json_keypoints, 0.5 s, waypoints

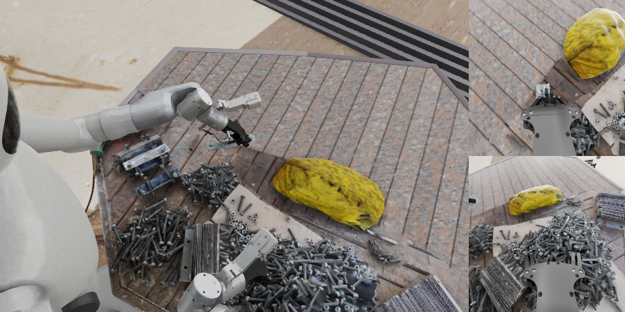R 460 -222 157, 79 16 -60, 18 -98 -2, 69. L 640 173 101, 61 -15 -78, -25 -97 0, 3. Camera 207 -495 1084, 30 51 -80, 87 -50 0
{"right": {"points": [365.5, -240.7, 228.9, 451.7, -178.1, 157.9, 467.9, -266.0, 156.3]}, "left": {"points": [567.6, 191.1, 195.1, 637.5, 161.6, 101.4, 643.1, 183.9, 101.4]}}

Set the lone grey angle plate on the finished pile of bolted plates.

{"left": {"points": [386.7, 275.6, 192.5, 446.5, 232.3, 97.3, 455.6, 250.1, 97.1]}}
